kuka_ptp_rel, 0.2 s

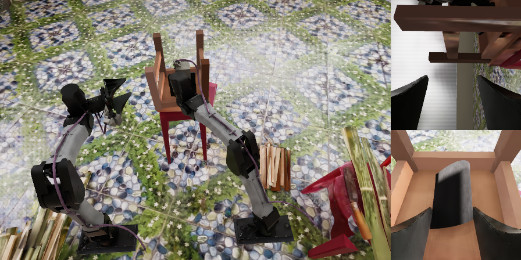R joints 35 130 125 -14 31 10, 570 -11 522, 96 4 -27, 5 -100 0, 60. L joints 6 98 78 18 75 91, 471 203 615, 36 -93 0, -1 0 -100, 73. Camera -153 -43 1234, 56 -2 -83, -5 -100 -2

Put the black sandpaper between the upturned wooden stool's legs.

R: PTP_REL {A1 -0.05, A2 0.11, A3 0.31, A4 -0.20, A5 -0.06, A6 -0.01}
R: GRIP(34.5)
L: GRIP(73.9)
